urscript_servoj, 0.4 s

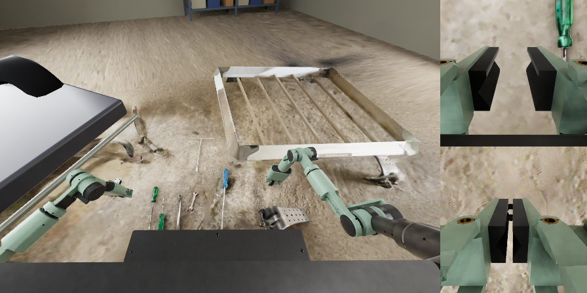R joints 127 -88 -85 -47 9 72 18, 635 -306 53, 18 2 -98, -18 -98 -5, 3. L joints 82 81 -74 -97 -11 81 -33, 517 447 145, 30 -1 -95, -1 -100 0, 22. Torso joints 86. Base. Camera 105 -1 957, 67 -1 -74, -1 -100 1
servoj([2.2115, -1.5376, -1.4850, -0.8219, 0.1563, 1.2562, 0.3225]) # right
rq_move(243) # right
servoj([1.4370, 1.4219, -1.2878, -1.6922, -0.1855, 1.4197, -0.5737]) # left
rq_move(180) # left
set_torso([0.086])
set_base([0.000, 0.000, 0.0000])

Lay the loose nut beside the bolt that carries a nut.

servoj([2.2843, -1.6401, -1.5031, -0.7191, 0.0777, 1.2280, 0.4603]) # right
rq_move(255) # right
rq_move(174) # left
set_base([0.000, 0.000, 0.0010])
